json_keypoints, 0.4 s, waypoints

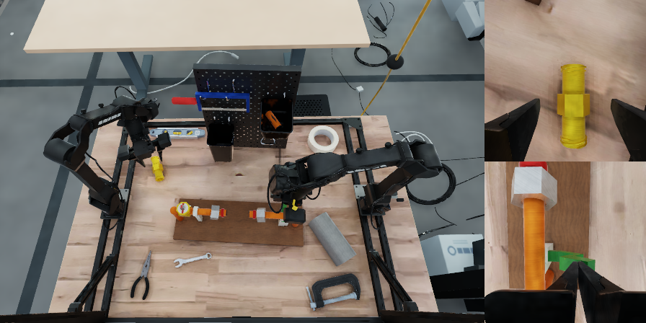R -13 -148 147, 1 25 -97, 100 -6 0, 0. L 165 330 83, -37 -15 -92, -32 95 -2, 61. Camera -314 -31 1029, 45 2 -89, 0 -100 -3
{"right": {"points": [-14.8, -177.8, 263.1, -23.0, -147.3, 146.9, -3.0, -148.5, 146.9]}, "left": {"points": [209.5, 347.2, 193.2, 151.4, 367.9, 82.6, 177.7, 291.2, 84.2]}}

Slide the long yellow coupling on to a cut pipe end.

{"right": {"points": [-14.8, -177.9, 263.1, -23.0, -147.2, 147.0, -3.0, -148.5, 146.9]}, "left": {"points": [212.8, 351.1, 190.7, 153.0, 373.1, 80.9, 179.7, 295.3, 81.6]}}
